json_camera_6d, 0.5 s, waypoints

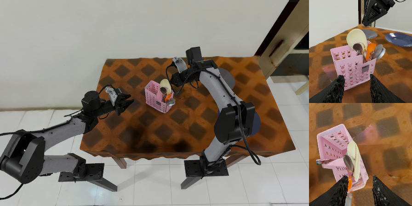R 104 -117 847, -45 9 89, 80 -40 45, 33. L -121 -21 798, 84 -34 42, 52 70 -48, 34. Camera 870, 0 -55 -83
{"right": {"position": [0.104, -0.117, 0.847], "rotation": [-0.397, -0.912, -0.105, 0.799, -0.399, 0.449], "gripper": 0.033}, "left": {"position": [-0.121, -0.021, 0.798], "rotation": [0.134, -0.624, -0.770, 0.523, 0.705, -0.479], "gripper": 0.034}}

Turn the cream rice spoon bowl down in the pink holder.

{"right": {"position": [0.077, -0.105, 0.889], "rotation": [-0.449, -0.893, -0.014, 0.766, -0.393, 0.509], "gripper": 0.034}, "left": {"position": [-0.121, -0.021, 0.798], "rotation": [0.134, -0.623, -0.770, 0.523, 0.705, -0.479], "gripper": 0.033}}
